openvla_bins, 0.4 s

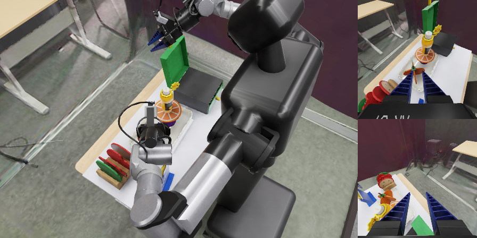R -123 -318 1196, -83 51 23, -31 -76 57, 44. L -97 19 1092, -4 -36 93, 100 -3 3, 27. Camera 1182, 0 -55 -84

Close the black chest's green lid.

133 98 153 123 135 173 110 128 128 128 128 128 128 69
